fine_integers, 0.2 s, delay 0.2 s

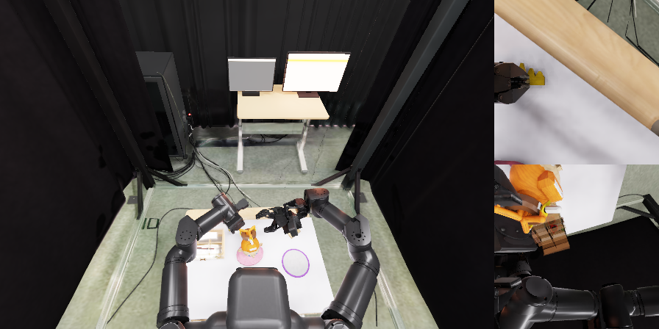R 442 -57 273, -15 90 -41, 30 44 85, 84. L 559 78 31, 11 -15 -98, -80 -59 0, 4. Camera -42 38 1211, 68 -4 -73, -3 -100 2
44241,-5735,27282,-2490,-24094,-15050,8414,55858,7763,3078,27210,-13725,2564,361

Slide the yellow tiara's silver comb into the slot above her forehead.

44249,-5733,27295,-2498,-24088,-15060,8460,55991,7707,5408,27182,-13714,2629,0
